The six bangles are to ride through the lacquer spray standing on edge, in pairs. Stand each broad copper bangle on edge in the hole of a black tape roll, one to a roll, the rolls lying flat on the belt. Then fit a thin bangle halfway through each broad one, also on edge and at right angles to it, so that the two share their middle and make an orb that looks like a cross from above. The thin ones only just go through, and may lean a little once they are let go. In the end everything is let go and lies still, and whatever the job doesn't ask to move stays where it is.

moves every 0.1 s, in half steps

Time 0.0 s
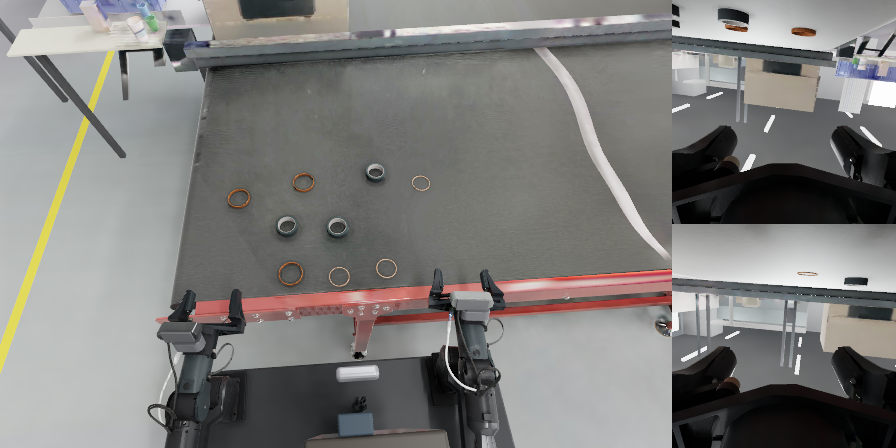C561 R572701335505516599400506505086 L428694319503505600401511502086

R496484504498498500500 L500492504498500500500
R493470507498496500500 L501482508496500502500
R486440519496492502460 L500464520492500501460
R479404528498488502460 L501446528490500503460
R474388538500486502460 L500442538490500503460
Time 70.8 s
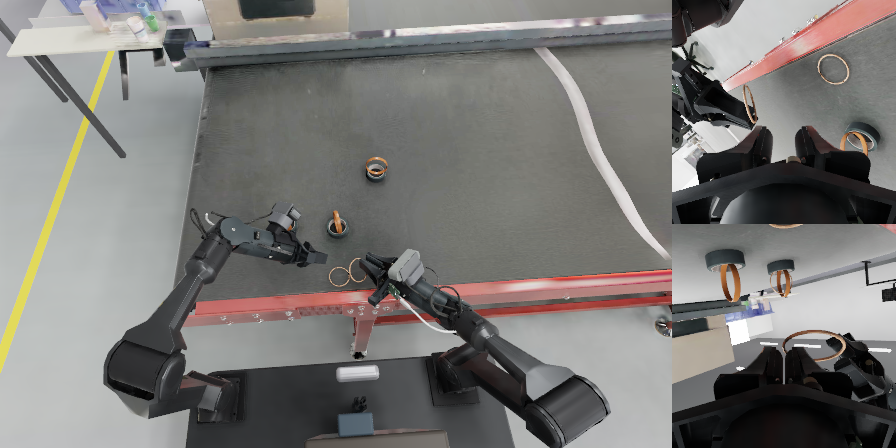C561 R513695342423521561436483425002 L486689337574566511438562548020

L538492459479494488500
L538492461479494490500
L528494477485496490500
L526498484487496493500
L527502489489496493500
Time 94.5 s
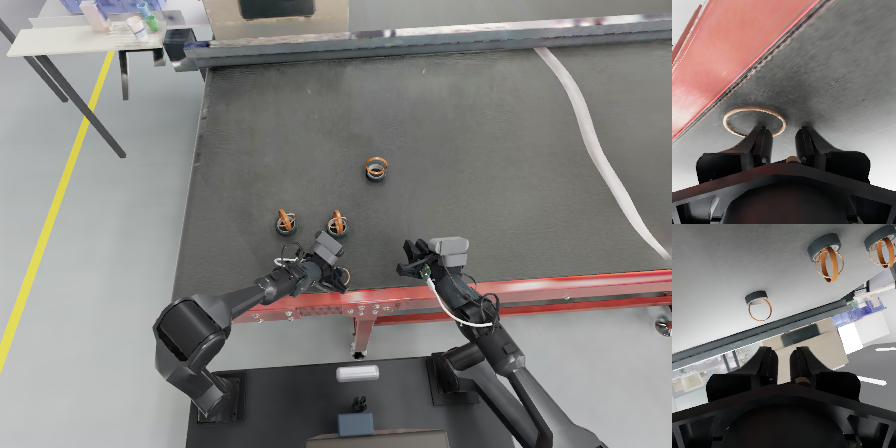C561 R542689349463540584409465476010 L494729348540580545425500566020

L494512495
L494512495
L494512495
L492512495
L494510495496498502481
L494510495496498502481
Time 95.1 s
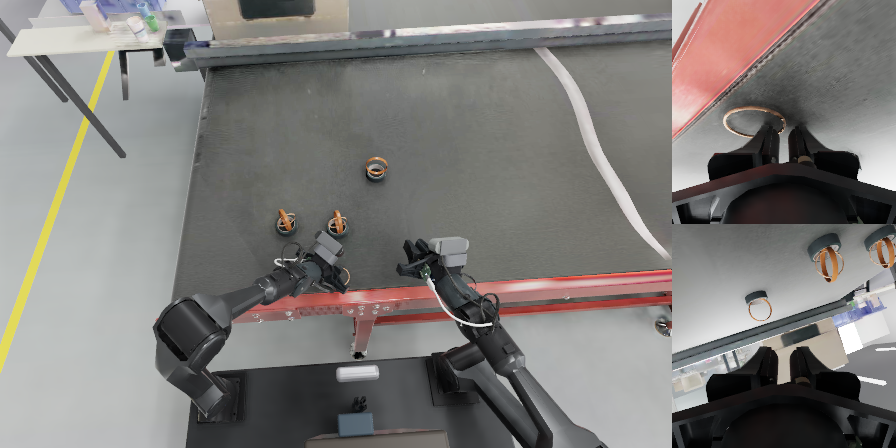C561 R542689349463540584409465476010 L494729348540579546425500566005

L494510495496498504493
L494510495
L494510495
L494508495
L494508495
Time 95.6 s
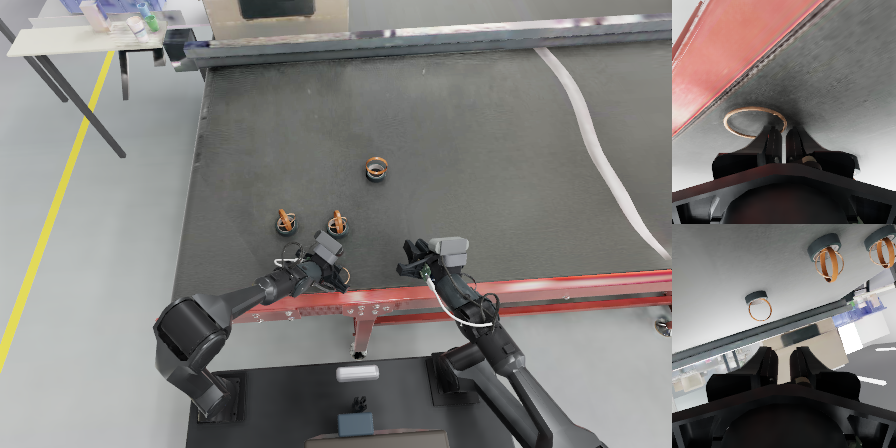C561 R542689349463540584409465476010 L494729348540579546424501565003

L494508495
L497500494
L497490494
L494478495
L494468495
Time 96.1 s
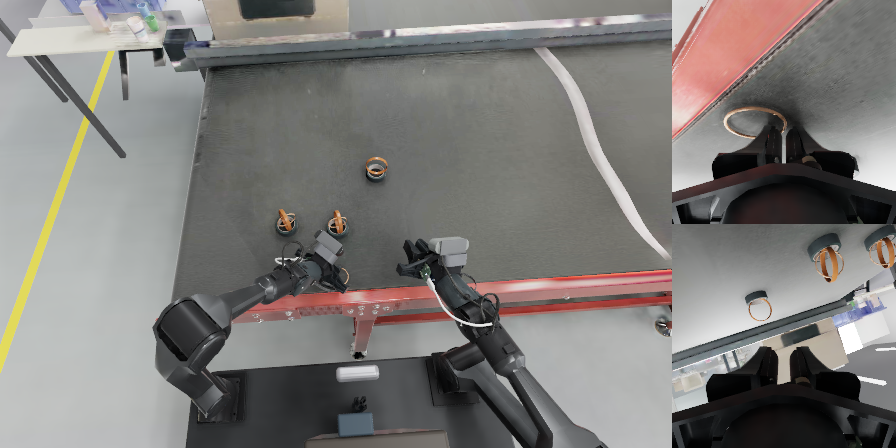C561 R542689349463540584409465476010 L493729348538581545424500565003

L498462498
L504458502
L507458507507502493499
L511458509509500491499
L513460511509500491499
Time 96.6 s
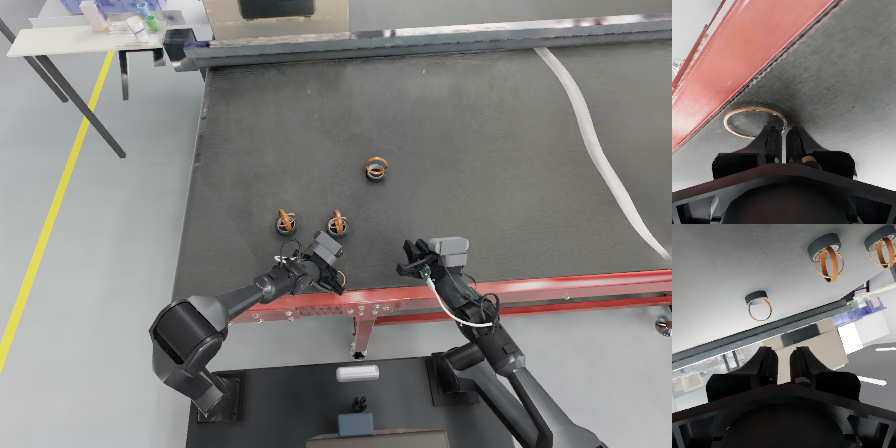C561 R542689349463540584409465476010 L491729346535585541425499566003

L515460513509498489499
L515460513509500489499
L515458513511500489499
L515462513509500491499
L513472513507498491499
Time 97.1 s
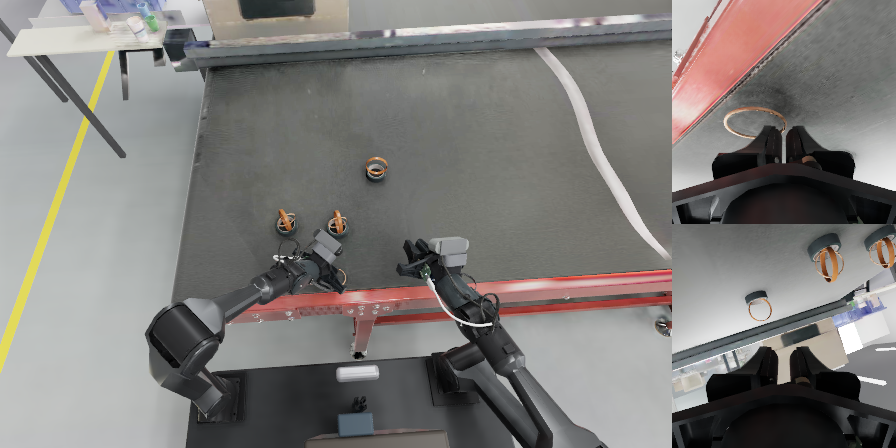C561 R542689349463540584409465476010 L492726346536583542425499566003

L509482511507500495499
L505490507
L504494504
L502496504
L502496502
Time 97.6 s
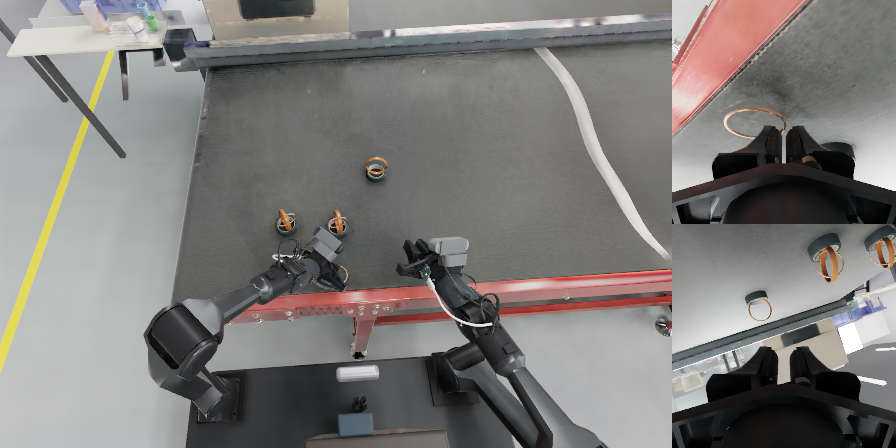C561 R542689349463540584409465476010 L493724347538581544424500566003

hold
hold
hold
hold
R500506502494500499500 L497486506502500498499
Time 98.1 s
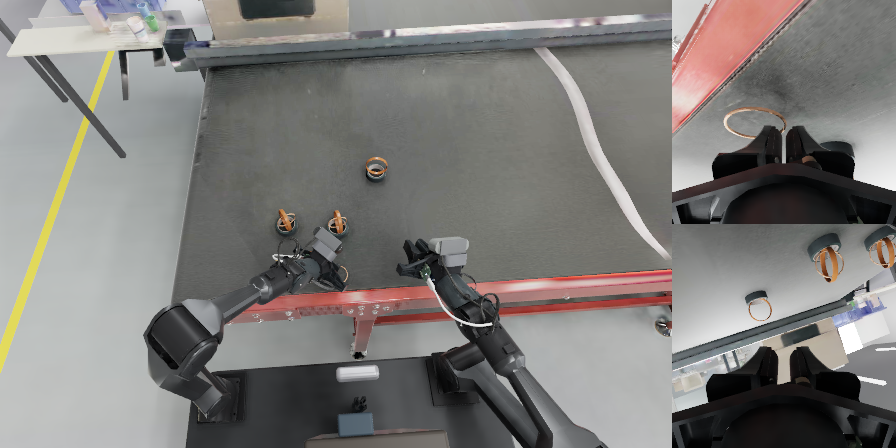C561 R542689349463540584409465476010 L493724347538581544424500565003

R498512502488500501500 L497472512506498499499
R494524497478498502507 L491454531517496496499
R490538495468498503507 L483446549525494492499
R492534495472498501500 L484460543521496494499
R483536490468494503500 L487456549525498490499
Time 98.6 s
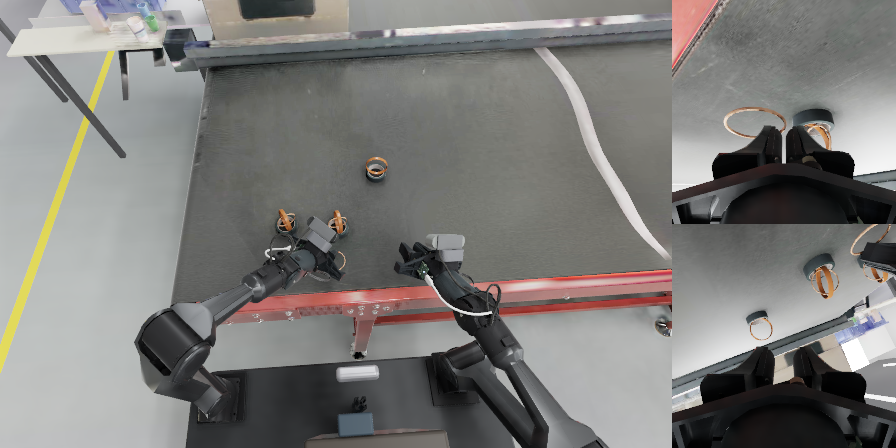C561 R541692348461549578410461480016 L491716354540574554423495563003

R475538486463492506500 L487452555531498487499
R477532486467492507500 L492458545527500489499
R468528479465488511500 L492456541530504485499
R458526474460484514500 L492456539532506483499
R443520468458478520500 L495450534536512477499
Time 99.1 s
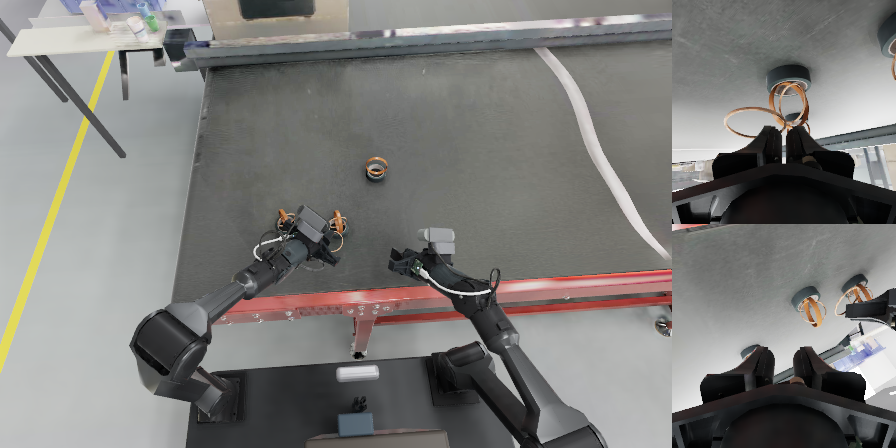C561 R535697345453562563414453482016 L489707365547556568422489562003

R433514463457474524500 L499446526537518473499
R427500463463472529500 L510450505531526471499
R423492462465470531500 L515456487525530470499
R427486465471472531500 L521468468515536469499
R429482467473472532500 L523476454509540471499
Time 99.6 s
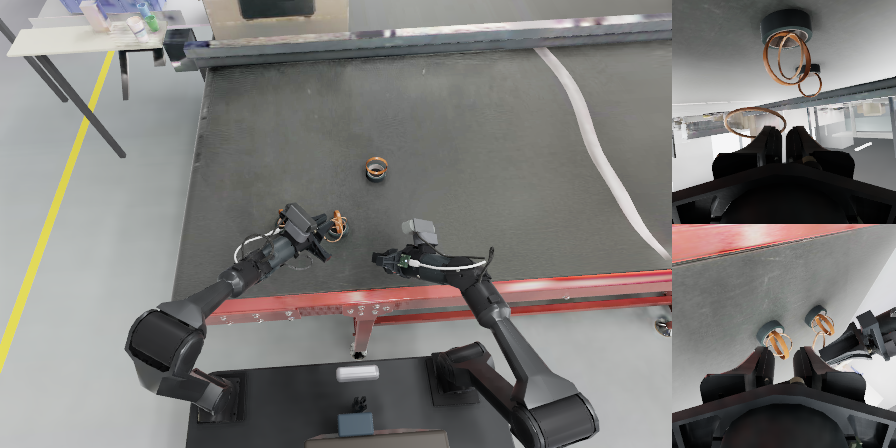C561 R522697343436564542424437480016 L490698366568532566433490574003

R435484470477476528500 L524486444501540472499
R439486470481478526500 L520496440494536475499
R453490469484482521500 L512504457492524483499
R459494470484484517500 L511508465489518485499
R461494470487486515500 L509512471487514487499
